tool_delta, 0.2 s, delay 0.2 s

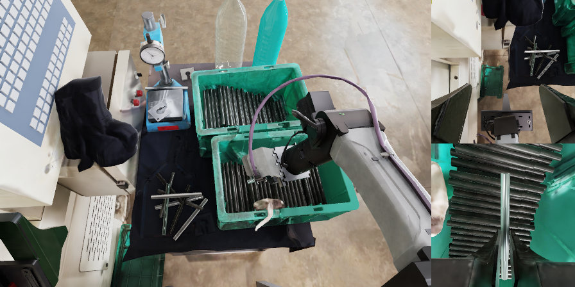R 146 583 200, -49 87 -3, -27 -11 96, 10. L -246 337 35, -4 59 81, 100 0 4, 87. Camera 706, 0 90 44, 100 0 0

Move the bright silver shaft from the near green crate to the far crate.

R503501499499502500490 L500500500
